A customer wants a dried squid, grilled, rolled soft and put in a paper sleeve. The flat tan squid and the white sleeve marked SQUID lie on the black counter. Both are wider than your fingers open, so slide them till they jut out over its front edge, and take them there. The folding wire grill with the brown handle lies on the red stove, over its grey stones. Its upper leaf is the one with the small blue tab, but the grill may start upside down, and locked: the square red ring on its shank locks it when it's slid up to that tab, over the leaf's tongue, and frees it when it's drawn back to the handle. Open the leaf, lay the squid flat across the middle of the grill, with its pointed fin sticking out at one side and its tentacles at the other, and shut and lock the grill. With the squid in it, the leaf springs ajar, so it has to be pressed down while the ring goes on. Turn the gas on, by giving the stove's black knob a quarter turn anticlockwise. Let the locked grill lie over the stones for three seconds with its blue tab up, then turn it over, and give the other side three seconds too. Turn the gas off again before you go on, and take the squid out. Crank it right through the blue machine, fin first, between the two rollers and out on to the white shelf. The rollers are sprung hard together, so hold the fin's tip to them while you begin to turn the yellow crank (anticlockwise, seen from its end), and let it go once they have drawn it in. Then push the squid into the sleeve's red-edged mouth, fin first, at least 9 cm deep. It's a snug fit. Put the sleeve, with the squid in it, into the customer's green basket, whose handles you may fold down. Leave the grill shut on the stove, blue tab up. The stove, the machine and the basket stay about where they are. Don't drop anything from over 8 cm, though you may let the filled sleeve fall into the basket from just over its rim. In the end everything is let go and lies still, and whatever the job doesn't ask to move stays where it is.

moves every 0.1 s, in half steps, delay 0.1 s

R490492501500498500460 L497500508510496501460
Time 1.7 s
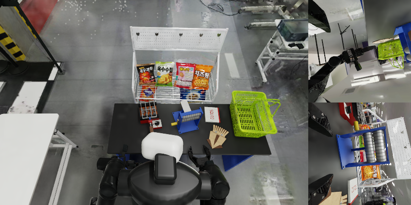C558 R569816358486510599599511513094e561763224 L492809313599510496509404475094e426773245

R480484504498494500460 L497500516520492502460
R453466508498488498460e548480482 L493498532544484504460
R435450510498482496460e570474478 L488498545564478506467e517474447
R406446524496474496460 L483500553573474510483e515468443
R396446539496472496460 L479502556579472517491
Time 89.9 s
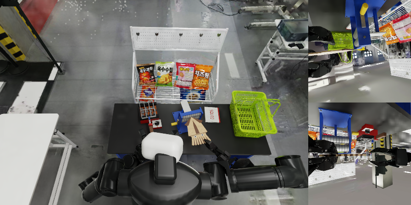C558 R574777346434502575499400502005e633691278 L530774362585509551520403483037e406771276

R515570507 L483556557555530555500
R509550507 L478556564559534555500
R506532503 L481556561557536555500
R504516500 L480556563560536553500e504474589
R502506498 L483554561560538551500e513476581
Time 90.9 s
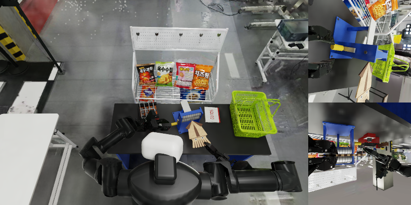C558 R576788347434503575499400502005e635704277 L522802386584549522528494404037e404758315

L499512512511510509500
L499504506506506505500
hold
hold
hold
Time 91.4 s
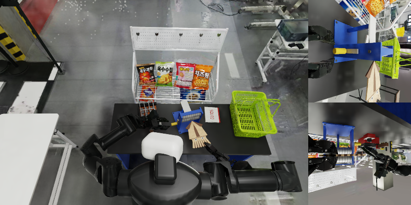C558 R576788347434503575498400503005e635704277 L522803388583552520524500403037e406757319

hold
R497500510 L514506503
R494500522 L528512506
R493496530 L541520508
R495494530 L545526512
R496496526 L537522509
R496496524 L526516506
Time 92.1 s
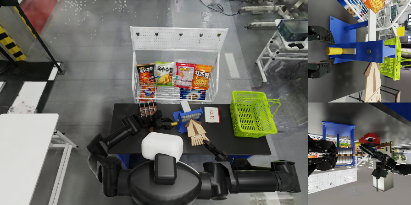C558 R575789353434504575498400503005e635706277 L531808390583552520523500403037e412760321

R496498520 L512508505
R496496518 L504502502
R497498510 L500500504500500500462
R500498504 L500500502500500500462
L500500500500500500472
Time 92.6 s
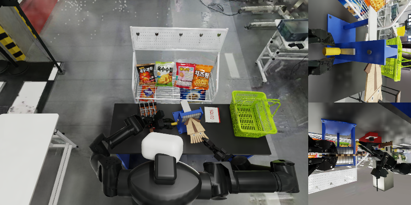C558 R574789355434503575498400503005e635707277 L533809391583552520523500403020e414761322

L500498500500500500481
L500500500500500500480
L500500500500500500480
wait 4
R500500502 L498502496
L499506494
R499500506 L501504484
R499500510 L502502476
R497500516 L505498466
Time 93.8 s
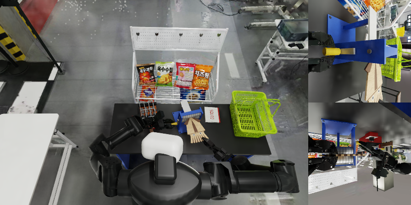C558 R574789356434503575498400503005e635707277 L533809389583551521524501403020e414761321

R496502518 L507492462
R496502522500500500514 L507482460
R496500524500500500511 L507472460
R494498524502500500509 L505462468
R494500524 L504456474
